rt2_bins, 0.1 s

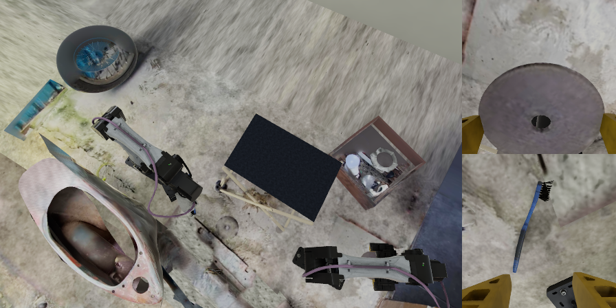R 32 -177 147, 3 7 -100, 87 -50 -1, 46. L -75 517 182, -5 -5 -100, 88 48 -7, 87. Camera 175 113 1259, -31 -18 -93, -50 86 0

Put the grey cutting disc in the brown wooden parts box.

0 127 128 111 122 130 118 130 104 125 127 125 129 147 50
